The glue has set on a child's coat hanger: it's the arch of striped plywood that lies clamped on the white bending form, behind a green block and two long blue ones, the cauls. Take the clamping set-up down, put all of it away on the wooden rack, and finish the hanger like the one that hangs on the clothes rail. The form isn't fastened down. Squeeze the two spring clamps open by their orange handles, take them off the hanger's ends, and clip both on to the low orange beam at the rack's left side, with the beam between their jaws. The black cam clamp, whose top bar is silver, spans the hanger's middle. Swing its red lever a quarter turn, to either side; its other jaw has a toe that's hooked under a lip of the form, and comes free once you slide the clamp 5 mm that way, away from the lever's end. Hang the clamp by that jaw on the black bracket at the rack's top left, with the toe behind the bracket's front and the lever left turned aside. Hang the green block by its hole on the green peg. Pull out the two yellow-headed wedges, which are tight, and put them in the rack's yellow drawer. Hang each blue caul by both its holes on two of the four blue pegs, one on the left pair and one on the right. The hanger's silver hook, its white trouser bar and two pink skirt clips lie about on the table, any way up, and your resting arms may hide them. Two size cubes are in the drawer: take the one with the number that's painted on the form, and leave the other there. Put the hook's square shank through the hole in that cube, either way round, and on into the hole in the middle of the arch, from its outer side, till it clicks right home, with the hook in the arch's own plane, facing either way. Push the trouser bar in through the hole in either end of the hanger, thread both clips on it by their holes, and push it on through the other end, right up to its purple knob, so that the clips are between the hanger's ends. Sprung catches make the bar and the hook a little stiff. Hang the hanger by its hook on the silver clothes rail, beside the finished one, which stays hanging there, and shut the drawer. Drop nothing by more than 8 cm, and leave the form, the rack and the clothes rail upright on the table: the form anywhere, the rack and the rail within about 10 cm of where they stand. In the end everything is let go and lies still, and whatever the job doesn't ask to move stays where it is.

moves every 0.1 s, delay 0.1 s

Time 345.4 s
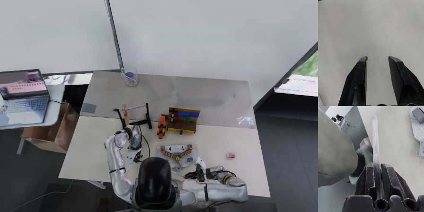C559 R530761301411546496530565570008e572700278 L465775324497589455403509524023e449702325

R503498501 L526495508498476500500e505503502
R502499501 L526495509498475500500e500504501
R502499501 L528495508497474498500
R502500502 L529495509498475498500
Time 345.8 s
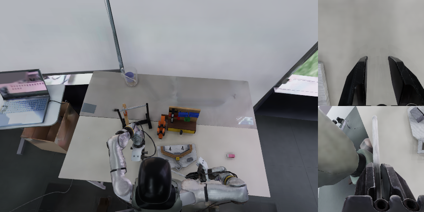C559 R530761300411545497531565569008e572700278 L472774325508588453400509500023e451702326

L528495509498475499500
L528495509498475500500e495501499
L528495508497475500500e491503499
L530494509497475498500
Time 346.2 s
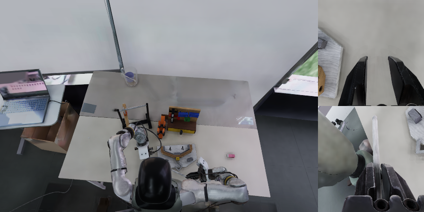C559 R530761301411545498532565570008e572699278 L480773328520587454405507471023e452702326

L532493509497476498500
L530494509497476498500
L530493509498476499500e498499499
L530493509498476499500e497499499
